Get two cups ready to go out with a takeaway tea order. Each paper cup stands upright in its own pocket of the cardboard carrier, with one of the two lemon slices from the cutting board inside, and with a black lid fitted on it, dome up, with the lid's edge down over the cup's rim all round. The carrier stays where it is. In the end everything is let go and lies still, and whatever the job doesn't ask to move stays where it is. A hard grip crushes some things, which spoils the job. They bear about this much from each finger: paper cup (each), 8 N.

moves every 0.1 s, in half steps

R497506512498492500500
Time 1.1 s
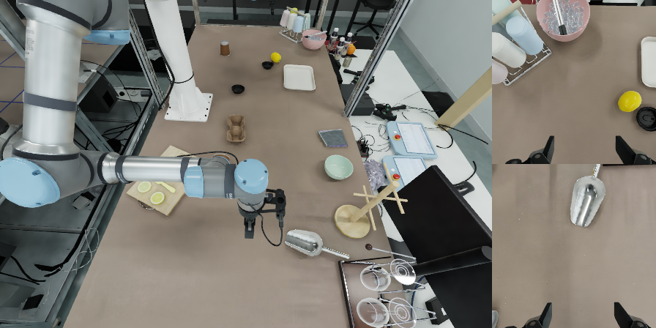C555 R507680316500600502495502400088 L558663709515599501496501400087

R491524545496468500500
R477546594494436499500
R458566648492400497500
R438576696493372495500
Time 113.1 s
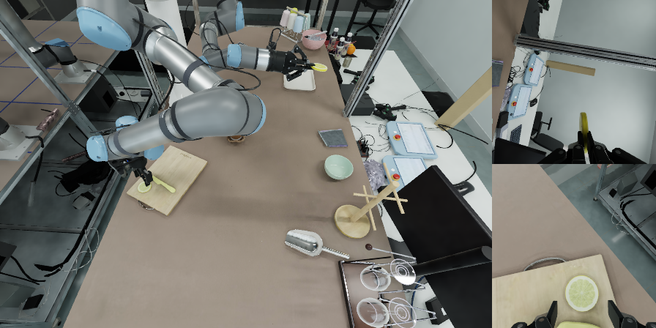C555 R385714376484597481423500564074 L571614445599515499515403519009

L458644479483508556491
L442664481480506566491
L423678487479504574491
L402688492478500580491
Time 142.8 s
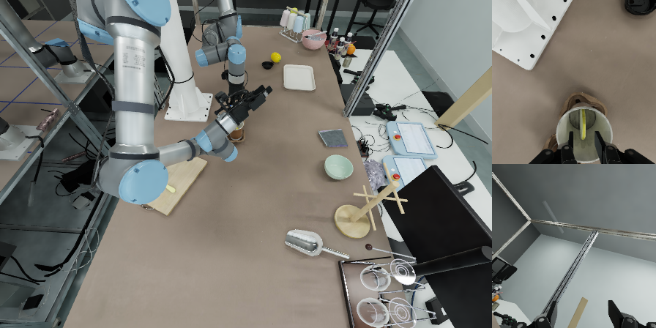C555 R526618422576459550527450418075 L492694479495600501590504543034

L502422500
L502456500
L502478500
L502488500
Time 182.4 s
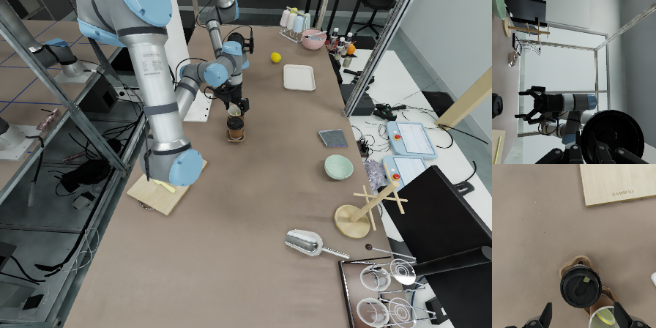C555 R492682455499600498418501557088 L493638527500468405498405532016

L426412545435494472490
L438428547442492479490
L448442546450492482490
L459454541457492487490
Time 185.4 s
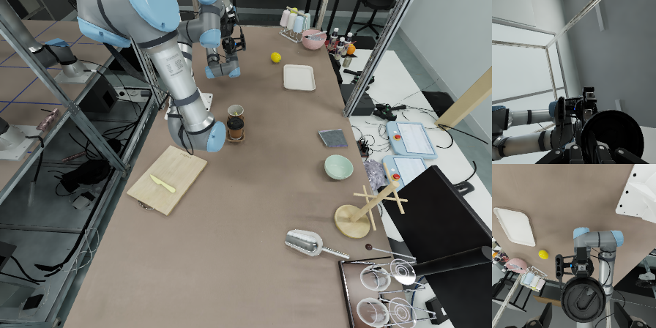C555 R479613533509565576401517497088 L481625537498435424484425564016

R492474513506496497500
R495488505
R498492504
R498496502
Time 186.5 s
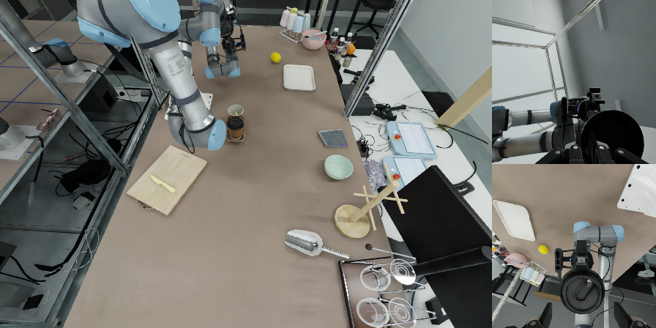C555 R479613537508563577402518496088 L482625537498435424484425564016

R503558573
R502542553
R500526530
R500514516
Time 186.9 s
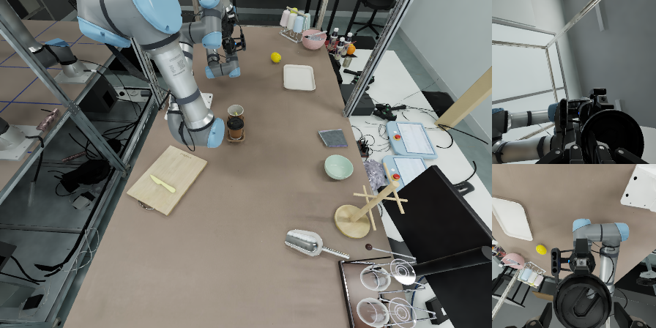C555 R479619545508563577402518496088 L482625537498435424484425564016

R501506506
hold
R500496496
R501496494
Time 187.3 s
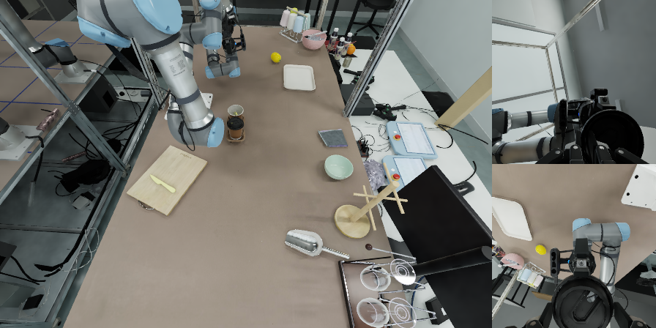C555 R479620546508563577402518496088 L482625537498435424484425564016

R501496494
R501496494
R500496496
hold
hold
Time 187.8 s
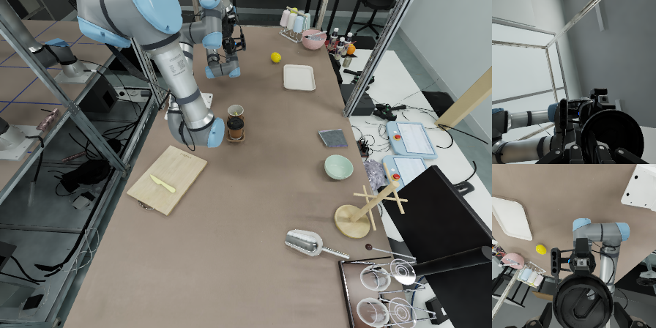C555 R479619545508563577402518496088 L482625537498435424484425564016

hold
hold
hold
R500502500500500500460
R500502500500500500460
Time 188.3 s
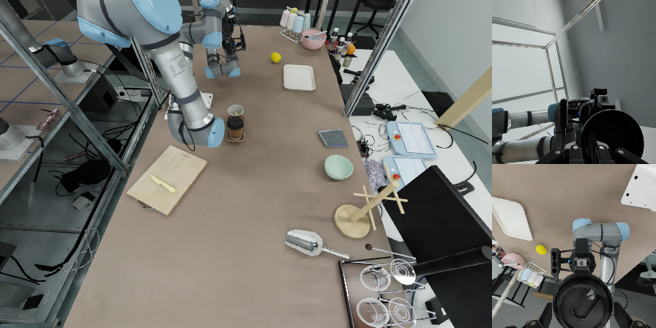C555 R479619545508563577402518496088 L482625537498435424484425564016

R500502500500500500460
hold
R500500502500500500466
R500500500500500500471
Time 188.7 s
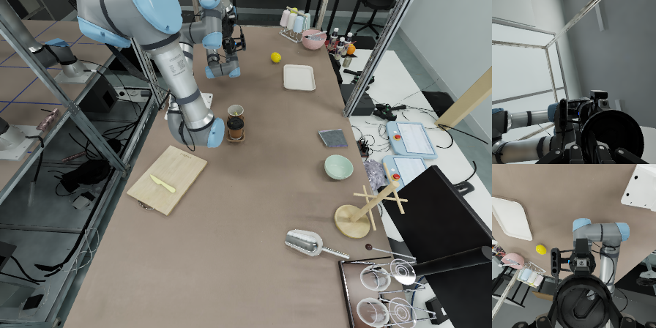C555 R479619545508563577402518496073 L482625537498435424484425564016

R500500500500500500471
R500500500500500500471 L500500500500500500540
L500500500500500500540
L500500500500500500540
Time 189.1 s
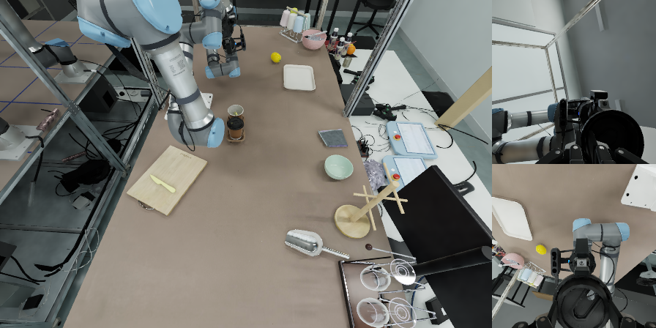C555 R479619545508563577402518496073 L482625537498435424484425564021

L500500498500500500540
L500500500500500500540
L500500500500500500540
L500500500500500500532
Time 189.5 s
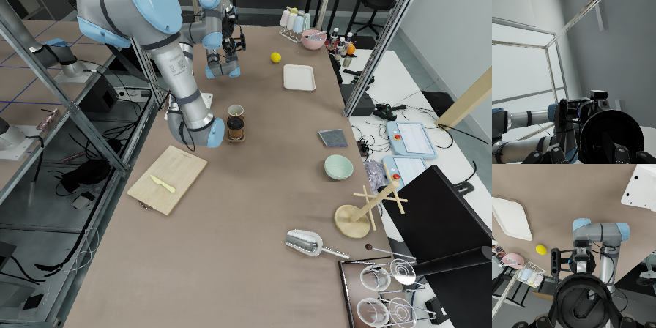C555 R479619545508563577402518496073 L482625537498435424484425564060

L500500500500500500532
L500500500500500500522
L500500500500500500508
hold
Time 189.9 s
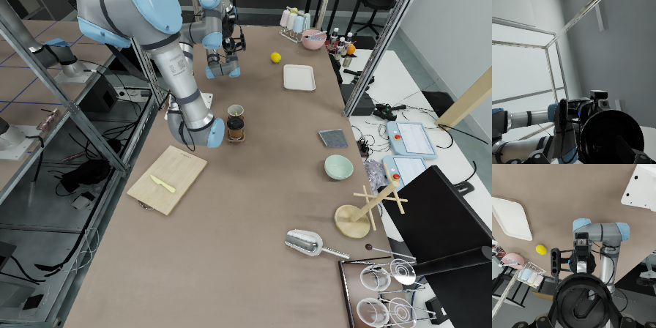C555 R479619545508563577402518496073 L482625537498435424484425564087

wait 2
R519498460496500500490
R552492387486502500490
R567486347482504500490
R559486364484504500490
R540488402490504501490
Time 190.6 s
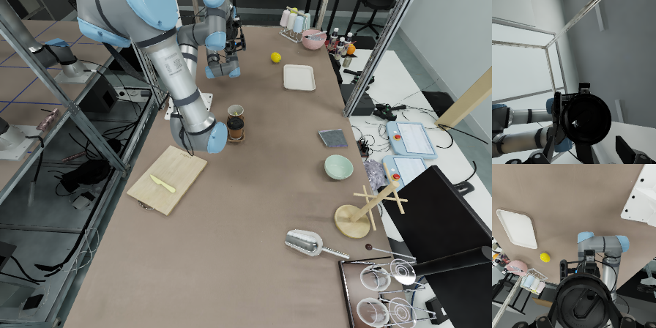C555 R485618531509567573402518496073 L482625537498435424484425564087

R523492442494502501490
R512496471
R506498487
R503500492
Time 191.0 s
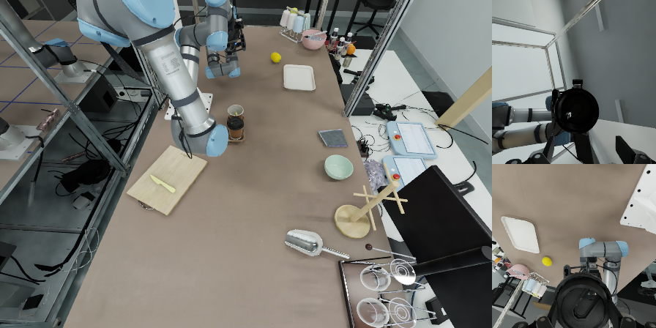C555 R487617526509569572402517496073 L482625537498435424484425564087

hold
hold
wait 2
R508538485490500499490
R523634430466496502490
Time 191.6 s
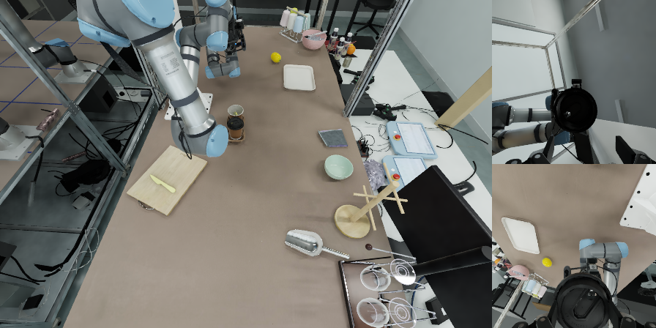C555 R488618525509570571402517496073 L482625537498435424484425564087

R536750349433492506490
R533732357437492506490
R524682382451494506490
R517718327440490513490
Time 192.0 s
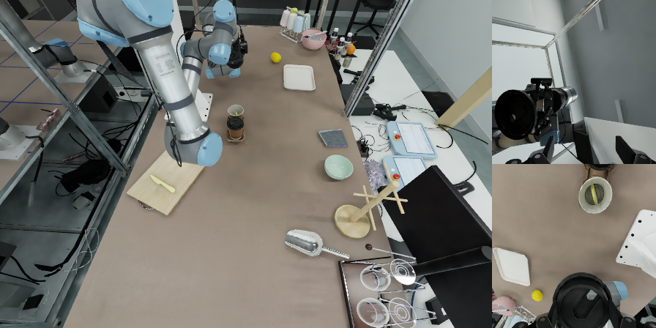C555 R492644510506585553401514489073 L482625537498435424484425564087

R510664364454494511490
R503704309442490517490
R500654349454492515490
R496640352458492515490
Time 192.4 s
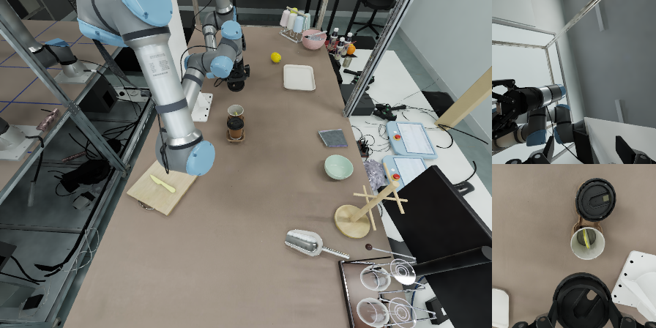C555 R492665491500594534401505484073 L482625537498435424484425564087

R494594397471496511490
R496560431481498506490
R497534461490498503490
R498518480
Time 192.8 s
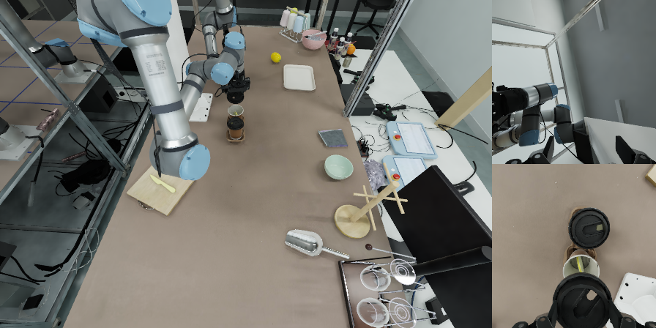C555 R492674481496597525402500482073 L482625537498435424484425564087

R501510490
R500506496
hold
hold
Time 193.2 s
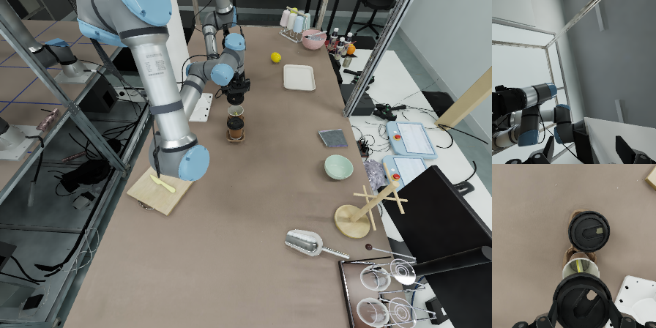C555 R492675480496597524402500482073 L482625537498435424484425564087

hold
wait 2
R500540504496500500490
R497620508486502498490
R493660509480500496490
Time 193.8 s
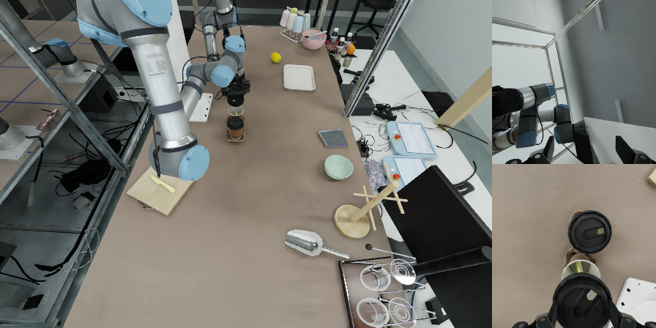C555 R492680480496598522402500482073 L482625537498435424484425564087

R493642505482500496490
R494604503488500497490
R496560502494500499490
R498530500
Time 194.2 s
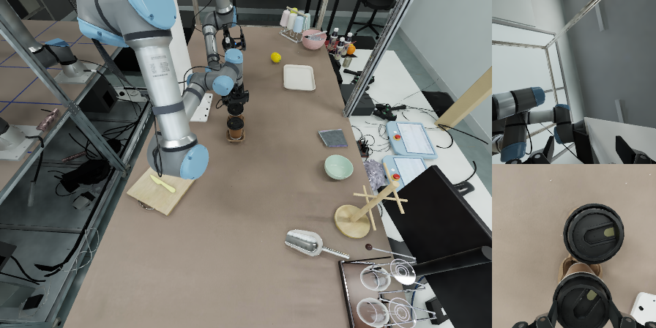C555 R491694481497599516402500482073 L482625537498435424484425564087

R498514500
R500506500
hold
hold
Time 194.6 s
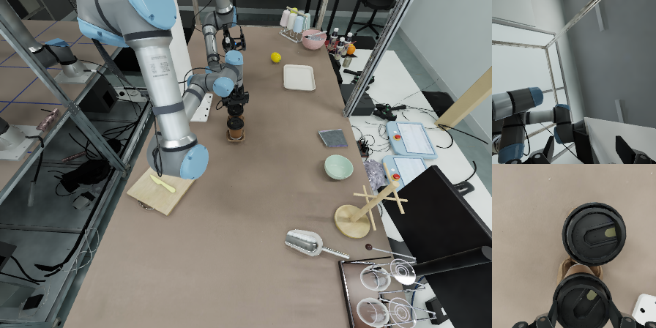C555 R491696481497599515402500482073 L482625537498435424484425564087

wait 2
R500504502492500497490
R499512508476500495490
R499514508468500494490
R497512510472500495490
R497508506480500496490
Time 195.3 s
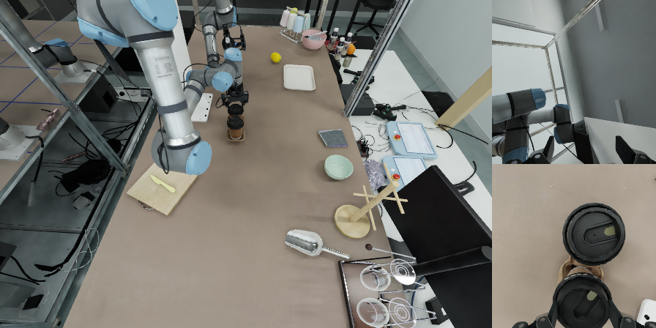C555 R491697482499600506402500482073 L482625537498435424484425564087

R498504504488500499490
R498504502494500499490
R498504500
hold
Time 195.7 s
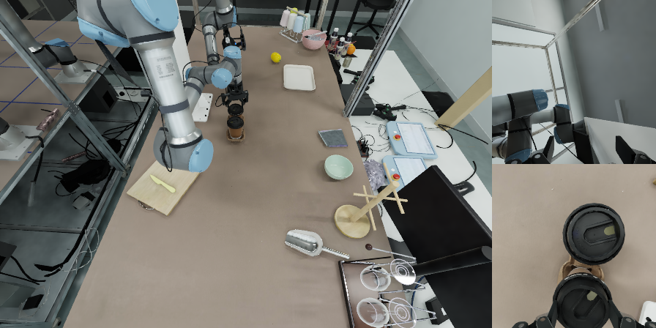C555 R491697482500600503402500482073 L482625537498435424484425564087

R498504498
R498502498
hold
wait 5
R498502500498500500515
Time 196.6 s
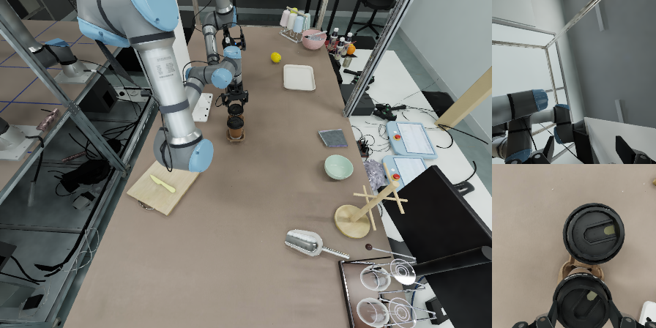C555 R491697482500600502402500482073 L482625537498435424484425564087

R498502500498500500515
R498502500498500500515
R498502500498500500515
R498502498498500500515
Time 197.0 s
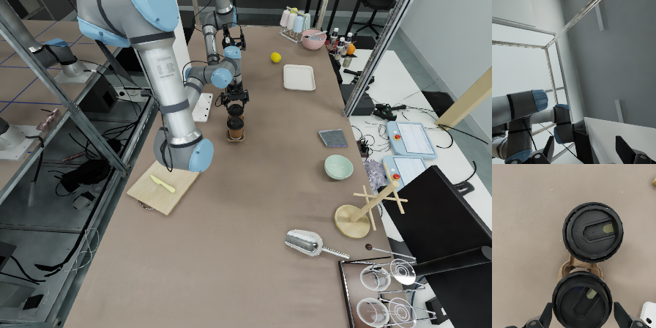C555 R491698482500600502402500482087 L482625537498435424484425564087

hold
hold
hold
R502464504
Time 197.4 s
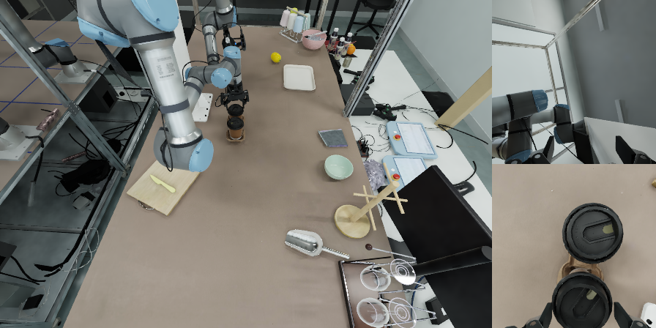C555 R491698482500600501402500482088 L482625537498435424484425564087

R502402504
R500370502
R500384500
R498416498
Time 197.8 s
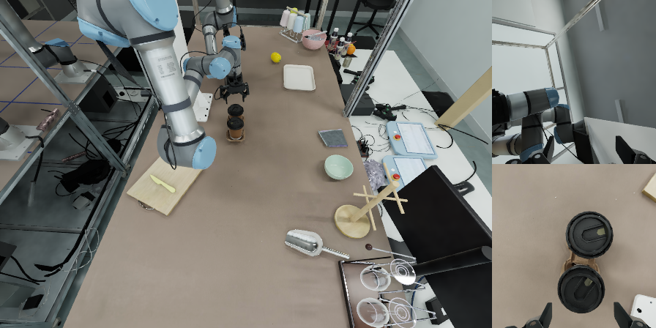C555 R491686482500600501402500482088 L482625537498435424484425564087

R500452498
R500476498
R500488498
R500494498
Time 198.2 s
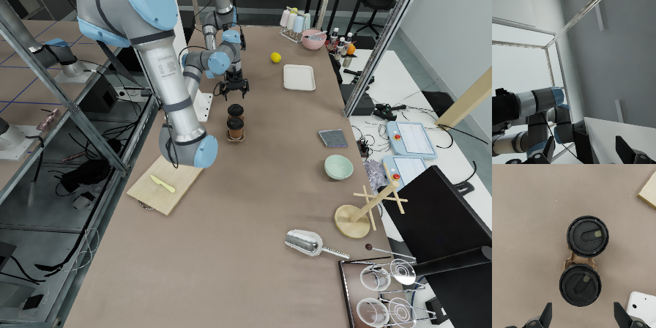C555 R491682482500600501402500482088 L482625537498435424484425564087

hold
hold
hold
hold
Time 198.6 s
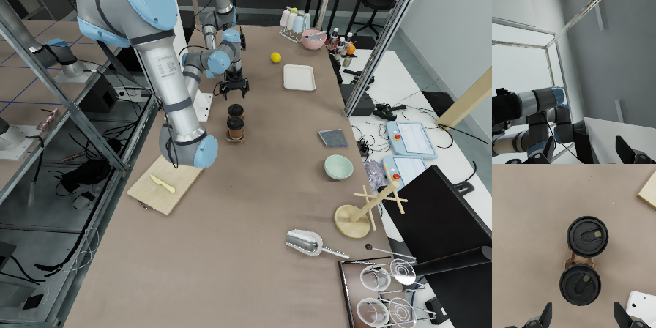C555 R491681482500600501402500482088 L482625537498435424484425564087

hold
hold
hold
hold
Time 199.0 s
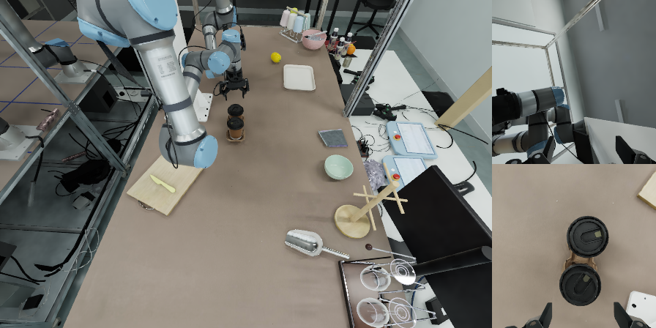C555 R491681482500600501402500482088 L482625537498435424484425564087

hold
hold
hold
hold
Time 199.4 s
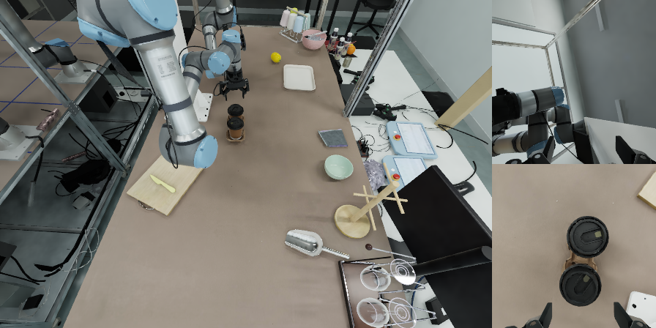C555 R491681482500600501402500482088 L482625537498435424484425564087

hold
hold
hold
hold
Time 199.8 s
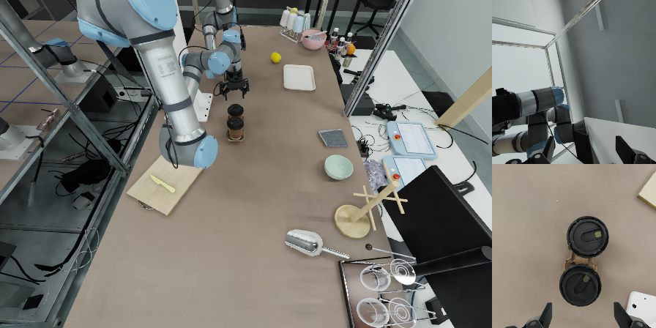C555 R491682482500600501402500482088 L482625537498435424484425564087

done
